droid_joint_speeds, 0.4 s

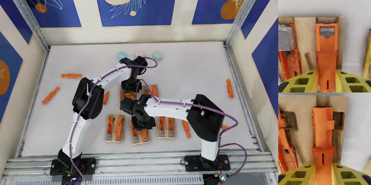R joints 60 107 72 -56 1 53, 166 -21 36, 0 -1 -100, 13 -99 1, 18. L joints -37 132 111 -65 -3 -38, 374 33 36, 8 0 -100, 3 -100 0, 18. Camera -178 -4 954, 51 0 -86, -3 -100 -2

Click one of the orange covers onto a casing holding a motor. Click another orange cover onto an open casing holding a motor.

[0.01, -0.02, -0.01, 0.01, 0.01, 0.01, 0.93, 0.00, 0.00, 0.02, -0.01, 0.00, 0.00, 0.92]
